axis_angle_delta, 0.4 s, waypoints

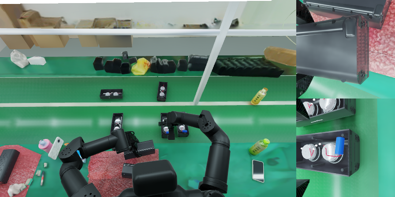R 593 -172 92, 39 -4 -92, 6 100 -2, 108. L 395 60 108, 5 -33 -94, 99 14 1, 89. Camera -59 16 1244, 63 -4 -77, -7 -100 -1

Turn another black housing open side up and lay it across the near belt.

right position: 0.0 0.0 0.0; rotation: 0.86 0.51 -0.02 0.5; gripper: 10.8
left position: 0.2 0.0 0.3; rotation: -0.78 -0.55 -0.30 0.3; gripper: 4.9
